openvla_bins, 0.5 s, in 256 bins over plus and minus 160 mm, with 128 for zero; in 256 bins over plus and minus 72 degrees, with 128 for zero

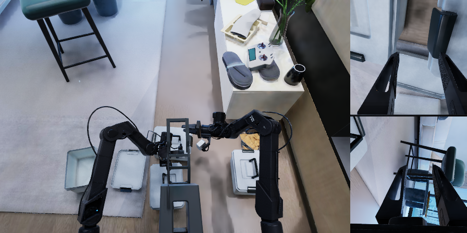R 53 66 1086, -97 -6 25, -18 -55 -82, 31. L -55 225 1155, -1 33 94, 6 94 -33, 42. Camera 1291, -2 -53 -85

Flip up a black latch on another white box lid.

128 128 128 128 128 128 86 128 131 131 128 128 128 119
